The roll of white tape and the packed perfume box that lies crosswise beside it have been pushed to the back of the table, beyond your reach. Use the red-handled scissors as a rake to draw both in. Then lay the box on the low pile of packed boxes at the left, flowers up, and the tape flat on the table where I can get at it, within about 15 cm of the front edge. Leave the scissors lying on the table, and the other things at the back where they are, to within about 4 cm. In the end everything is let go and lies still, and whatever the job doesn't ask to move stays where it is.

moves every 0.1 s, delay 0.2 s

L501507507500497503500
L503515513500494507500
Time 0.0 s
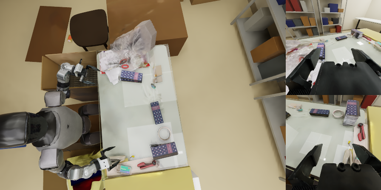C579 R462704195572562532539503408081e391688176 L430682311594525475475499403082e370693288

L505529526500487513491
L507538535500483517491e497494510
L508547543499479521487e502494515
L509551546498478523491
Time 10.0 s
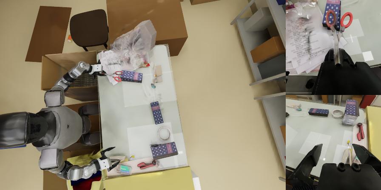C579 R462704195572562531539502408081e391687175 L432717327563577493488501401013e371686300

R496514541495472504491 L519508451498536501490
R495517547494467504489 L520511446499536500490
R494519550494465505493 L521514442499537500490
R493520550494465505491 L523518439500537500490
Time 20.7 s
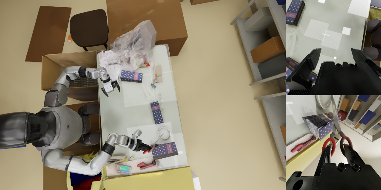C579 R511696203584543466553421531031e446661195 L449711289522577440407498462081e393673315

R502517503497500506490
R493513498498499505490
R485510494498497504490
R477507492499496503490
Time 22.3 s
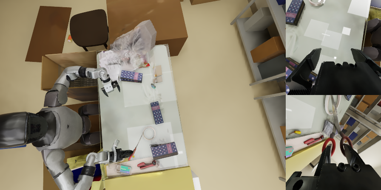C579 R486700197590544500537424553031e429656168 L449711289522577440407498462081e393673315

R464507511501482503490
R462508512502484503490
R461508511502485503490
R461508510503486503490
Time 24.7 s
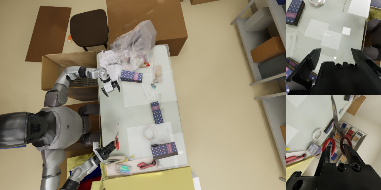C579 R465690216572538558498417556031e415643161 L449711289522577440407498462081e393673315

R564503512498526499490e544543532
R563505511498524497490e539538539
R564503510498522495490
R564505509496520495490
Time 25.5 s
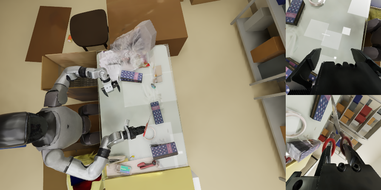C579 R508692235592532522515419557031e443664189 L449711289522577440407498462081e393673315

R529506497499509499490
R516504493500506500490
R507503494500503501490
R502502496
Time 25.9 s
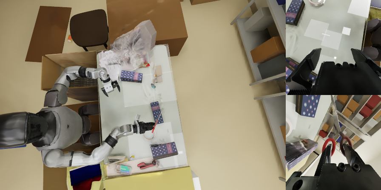C579 R520694238595529512517420557031e445667205 L449711289522577440407498462081e393673315

hold
hold
hold
hold
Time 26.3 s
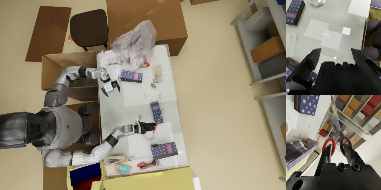C579 R522695237595529510519420557031e445667206 L449711289522577440407498462081e393673315

hold
R500507500
R500514500499500501490
R500519499498501502490
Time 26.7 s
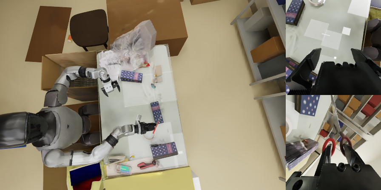C579 R522695237595530510519420557031e445667207 L449711289522577440407498462081e393673315

R500523497497501503490
R495518495497501504490
R489513492498501505490
R483507493499500506490
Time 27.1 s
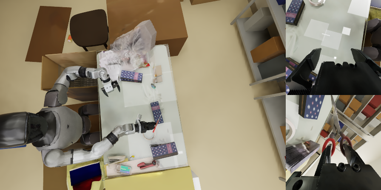C579 R522699238595531510520421558031e444669209 L449711289522577440407498462081e393673315

R479503498499499507490
R478502498500498507490
R477503498500498507490
R474504496501497505490
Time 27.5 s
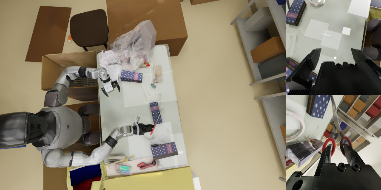C579 R517700234592537508526423558031e444668203 L449711289522577440407498462081e393673315

R472505494501496505490
R470505493501495504490
R470503494502494504490
R472503495502495503490
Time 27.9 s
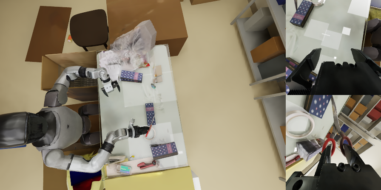C579 R510701231590543510529424559031e444666194 L449711289522577440407498462081e393673315

R474503496502495503490
R483502499501497502490
R491502500
R496503501
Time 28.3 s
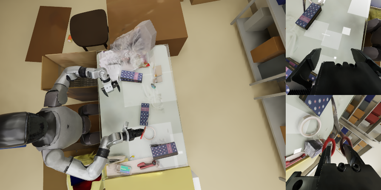C579 R502701228588545515528424559031e441665186 L449711289522577440407498462081e393673315

R498503500
R498502500
R498502500
R498502500
R499502500
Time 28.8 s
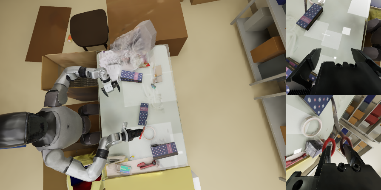C579 R500701228587546516528425559031e441665185 L449711289522577440407498462081e393673315

hold
hold
hold
R501499511
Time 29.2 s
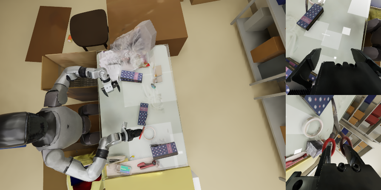C579 R500702228587546516529425559031e441666186 L449711289522577440407498462081e393673315

R503500521501500501490
R505499527
R508499525500503500490
R502500517499501500490
R495500509499499501490
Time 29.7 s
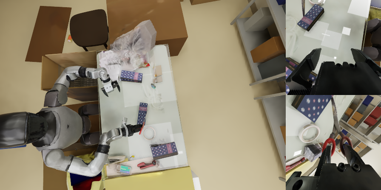C579 R500701237587547518529424558031e443667191 L449711289522577440407498462081e393673315

R487499499499495500490
R481498498499492499490
R477499496500491499490
R475500498500490500490
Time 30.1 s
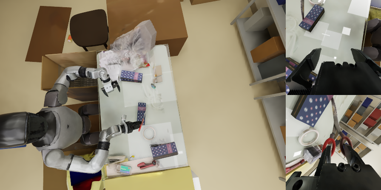C579 R498701239586547520528424559031e443667193 L449711289522577440407498462081e393673315

R476500498500489500490
R477500498500488500490
R477501499500487500490
R477502500500487501490
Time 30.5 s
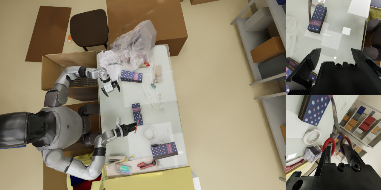C579 R490701237584547529521424562031e441665186 L449711289522577440407498462081e393673315

R478502501500488501490
R479502501500489501490
R486502501500493501490
R492503501500496501490
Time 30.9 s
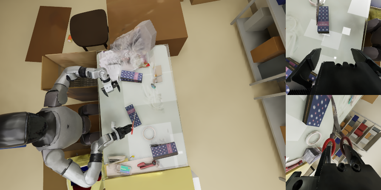C579 R484701236579547540513424564031e438663179 L449711289522577440407498462081e393673315

R496503501
R497503499
R498503499
R498503499
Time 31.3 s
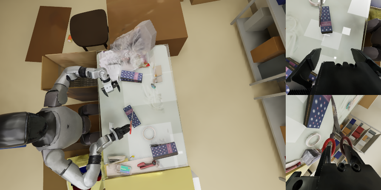C579 R482700236577546544510423564031e437663177 L449711289522577440407498462081e393673315

R498503499
R498503499
R499502499
hold
hold
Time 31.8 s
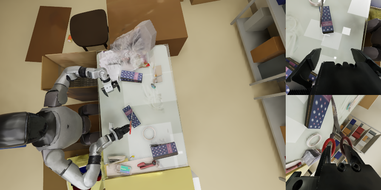C579 R481701236577547544510424564031e437663177 L449711289522577440407498462081e393673315

hold
R504491499501501500490
R507481499502502500490
R511475494503504500490
R512474490503505500490
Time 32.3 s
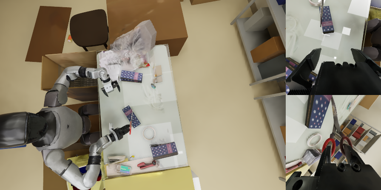C579 R481700236577548543511424564031e437662177 L449711289522577440407498462081e393673315

R513484479502506500490 L506503494500499500500
R512491473501507500490 L511506487500497499500
R515497461501508499490 L520512475500494500500
R518500452501510500490 L525516466501493501500
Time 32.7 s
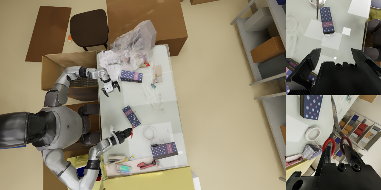C579 R485694230579547539516423562031e435657173 L450711288523576440408498462081e394674314

R520501445500512500490 L531520458501491502500
R521501446501512499490 L532524456502490502500
R520501449501511499490 L530524460502490503500
R520501451501511499490 L527522467503491503500
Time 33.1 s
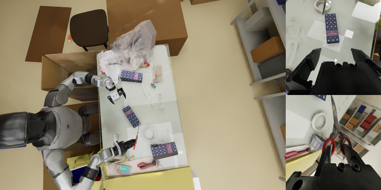C579 R491695212583548528524423560031e429653167 L461715275530575441411499454081e403679309

R516499462500508499490 L519517477503493502500
R512499472500506499490 L513513483503495501500
R507497484500504499490 L507508492502498500500
R505497491 L504503495
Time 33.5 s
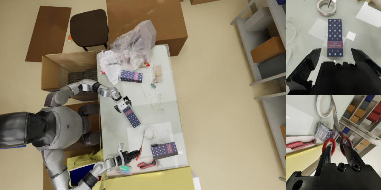C579 R496697198586548519530423557031e426651165 L470721263534576445416497445081e412685300

R503497495 L501501497
R503497496 L501499496
R503497496 L501498496
R503496496 L501498495
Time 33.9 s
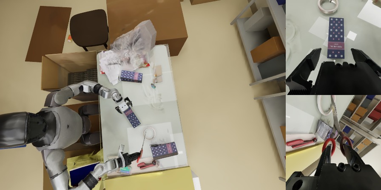C579 R497697195586548518531423556031e426651165 L471723263534577446418497443081e414685298

R503497497 L501499496
R502498498 L500499498
hold
hold
hold
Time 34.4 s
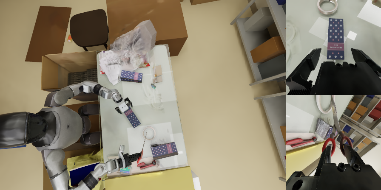C579 R498696195586548517531423556031e426651165 L471723262534577446417498444081e414685298

hold
R500506500 L502510497
R501512499500501501490 L503520493
R501518498 L502526494
R500519498499501502490 L501527497
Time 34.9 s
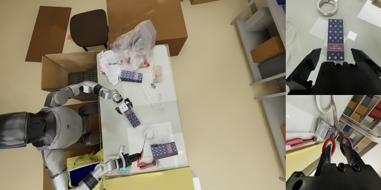C579 R498697194587547517531423555031e426652165 L472724261534577446417498445081e414686297

R493515495499499502490 L500526500
R487509494499497501490 L499524501
R481505494499495501490 L498516501
R478503496499493501490 L498509500
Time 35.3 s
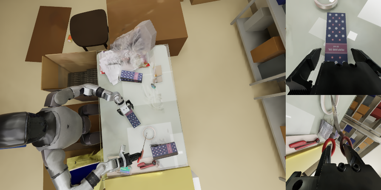C579 R497702193586548516533423555031e426654165 L473732259535577446417498444081e414688294

R476503497500493501490 L498504500500501501486
R476503498500493501490 L498503500500501501486
R475504498500493501490 L498502499500500501480
R474503498500494501490 L499501499500500501486
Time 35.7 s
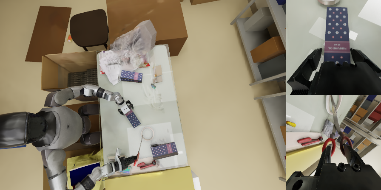C579 R491702189585548520530424557031e421650163 L473735259535577446417499444072e414688293

R473504499500495502490 L499501499500500501487
R473504500501495502490 L498501499500500501488
R473504499500495501490 L499501500500500500488
R473505498500495501490 L499501500500500500488
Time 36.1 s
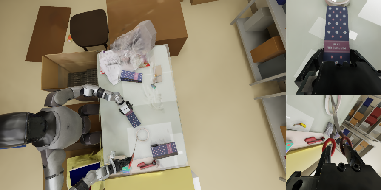C579 R483701187584548524527424559031e417647161 L473735259534577446417499444061e414688293

R474505499500495502490
R475505498500496502490
R482505500500497502490
R488506501
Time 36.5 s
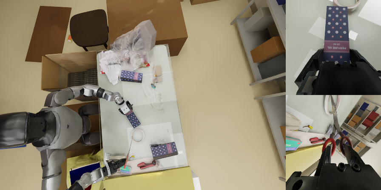C579 R475701186583547528523423560031e413643160 L473735259535577446417499444061e414688293

R494505500
R494505499
R494505499
R494505499
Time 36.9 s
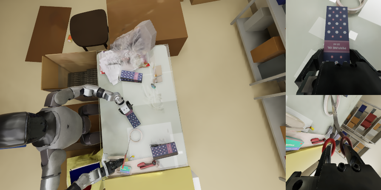C579 R473701186583547530522423560031e412642160 L473735259535577446417499445061e414688293

R495505500
R497503500
R499502500
hold
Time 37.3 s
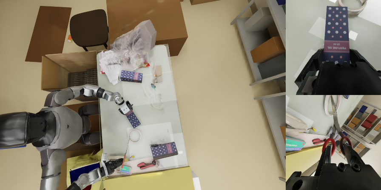C579 R472702186582548530523424560031e412642160 L473735259535577446417499445061e414688293

hold
hold
R492500501500499500490 L499489503
R485500503500497500490 L499477507
R479499505501495500490 L500465512
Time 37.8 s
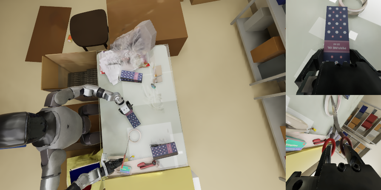C579 R471702186582549530523424561031e411642160 L472735259534577447417499445061e414688293

R479498506501495500490 L503458514
R478499508501494500490 L505461526498491498490
R478499509501494500490 L507465536498482498490
R479500509501494500490 L507470553498473497490
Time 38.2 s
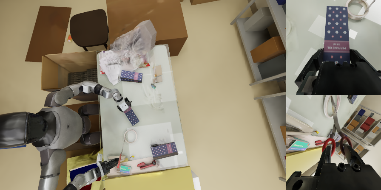C579 R465702187580549534521424561031e410640160 L471727265533579448418498443061e412686298

R479501509502494499490 L507472565499469497490
R479501510502493499490 L506475575499468497490
R479501510502494500490 L505478578499468497490
R479501512503493500490 L501485581500472497490
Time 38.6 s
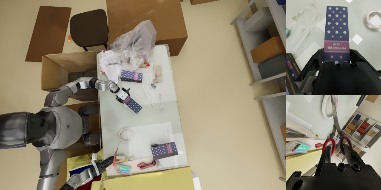C579 R458702190578548540516423562031e408639160 L471719284547579461439497421061e407683304

R480502511502493500490 L498490582500476497490
R481502512502492500490 L496494578500480496490
R482502513503491500490 L496496572500482496490
R483503514503490501490 L497496556500486497490
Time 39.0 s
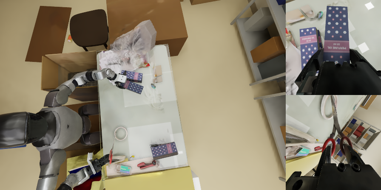C579 R451702193575547547510422562031e407639160 L469717312557579478467498406061e403680309

R483503513503489501490 L499495543501490497490
R484504513502490501490 L502494524501495497490
R484504512503490502490 L502493513501498497490
R489503508502494502490 L503492506
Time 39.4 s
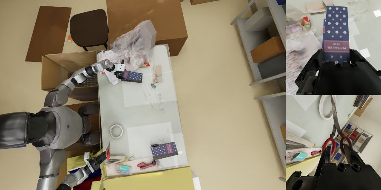C579 R446703197569545557502420560031e407640159 L467718329560579486482497402061e403677311

R493503504501497502490 L504491505502499498490
R495502502 L503492505
R496502501 L503492505
R496502500 L504493504
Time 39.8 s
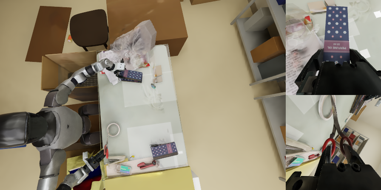C579 R444703200565544562498419559031e407640159 L467718330560579487483496402061e403677311

R496502500 L503495503
R497502500 L501498502
R498501501
hold
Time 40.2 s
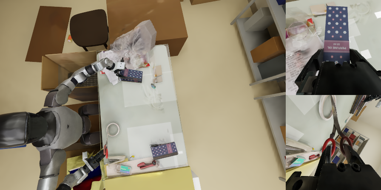C579 R443703200565545562499419559031e407640159 L468716331562578488483498401061e403676311

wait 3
R504489500 L499506500
R507477499 L499511501
R513474502502503503490 L499515501
R516479506505505506490 L499516499
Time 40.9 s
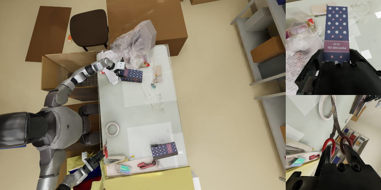C579 R443702199564545562499419559031e407639160 L468717331562578488484498401061e403676311

R521493512509512515490 L500513498
R525504514512518523490 L500510498
R528511517515522528490 L500509498
R528513518516523529490 L501508498
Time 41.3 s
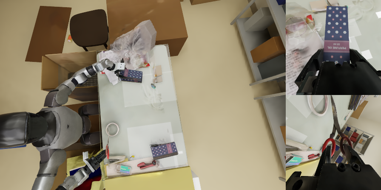C579 R449696202564549559513417554031e406633161 L467721332562578489484498401061e404677310

R529515517515524529490 L501506497
R529516515515524530490 L502503497
R530518514515524530490 L501503497499501500514
R530518513515524529490 L501503496499501500510
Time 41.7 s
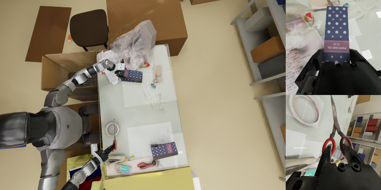C579 R456701208560559554549420534031e410639160 L467723332562578489484498401061e404678310

R530521514516522529490 L501503496499501500518
R531523515518521529490 L501502496499501500512
R531524516519520528490 L501501497499501500507
R532523517520520527490e520536519 L501501498
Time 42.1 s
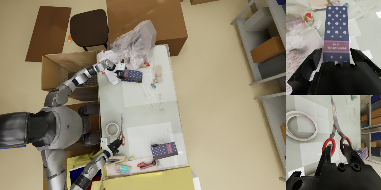C579 R465712215546573551585447501031e421651163 L467723332562577489484498401078e404678310

R532522516520520526490e518536522 L496490500
R533521516520520526490 L491478501
R530515509516517519490 L484467499
R524510506513513513490 L481461496
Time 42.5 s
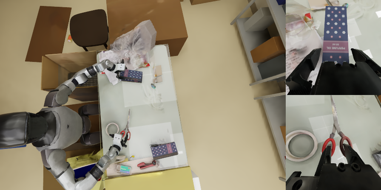C579 R471725222529576558595484473030e429664170 L466722332562578489483499401081e403678310

R520505503508508505490 L473456489
R515506504505504501490 L467453484
R513506503504502498490 L472458485
R510508502503501497490 L480465488
